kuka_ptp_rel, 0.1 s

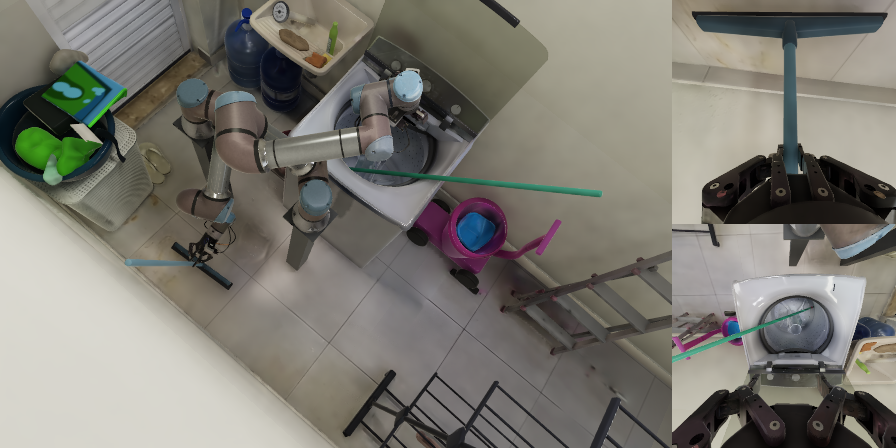R joints 45 -127 110 -94 -71 -41, 369 -360 1307, 48 -2 -88, 0 100 -2, 87. L joints 295 46 55 -257 -111 5, -422 51 352, -93 -5 -37, 8 -99 -7, 24. Camera -504 -521 2448, 33 7 -94, 63 -76 16

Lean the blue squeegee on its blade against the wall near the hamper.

L: PTP_REL {A1 0.01, A2 -0.18, A3 0.31, A4 0.02, A5 0.07, A6 -0.10}
L: GRIP(0.0)
